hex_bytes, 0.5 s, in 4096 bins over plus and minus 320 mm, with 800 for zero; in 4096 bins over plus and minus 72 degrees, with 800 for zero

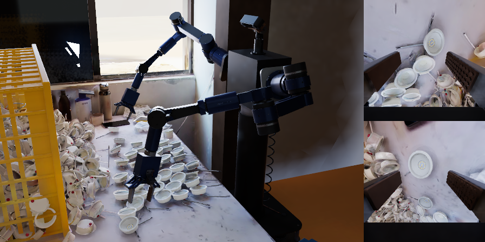R -364 762 2138, -40 84 -37, 84 50 20, 74. L -155 750 1201, -23 96 -17, -76 -28 -58, 74. Camera 845, 0 34 94, 100 0 0

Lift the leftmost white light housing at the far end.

80080080080080080000283A81582D7FF80C7DD132
